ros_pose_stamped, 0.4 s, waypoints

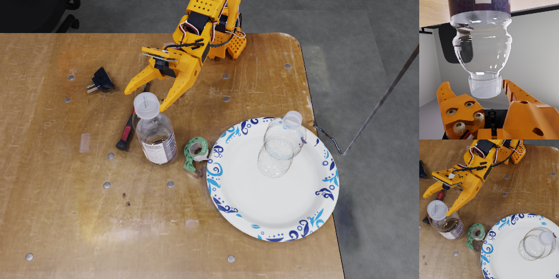R 264 -123 178, 90 -39 -17, 41 91 6, 59. Camera 545 -36 601, -45 0 -89, 0 100 0
pose: {position: {x: 0.2644, y: -0.1231, z: 0.1784}, orientation: {x: 0.177, y: 0.744, z: -0.112, w: 0.635}}
gripper: {position: 0.0586}

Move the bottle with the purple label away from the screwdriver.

pose: {position: {x: 0.2817, y: -0.1265, z: 0.1766}, orientation: {x: 0.176, y: 0.745, z: -0.110, w: 0.634}}
gripper: {position: 0.0582}
